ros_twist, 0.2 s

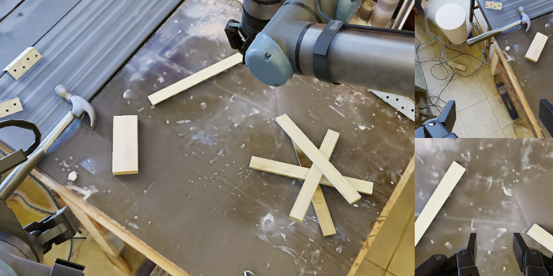R 586 -183 128, 0 0 -100, -83 -55 1, 42. L 373 341 416, 46 0 -89, 1 -100 0, 87. Camera 120 239 1008, 38 -24 -89, -54 -84 0

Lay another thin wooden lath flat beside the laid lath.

right_twist: {linear: {x: -0.274, y: -0.034, z: 0.042}, angular: {x: 0.02, y: 0.01, z: 1.38}}
right_gripper: {position: 0.041}
left_twist: {linear: {x: 0.000, y: 0.000, z: 0.000}, angular: {x: 0.00, y: 0.00, z: 0.00}}
left_gripper: {position: 0.087}
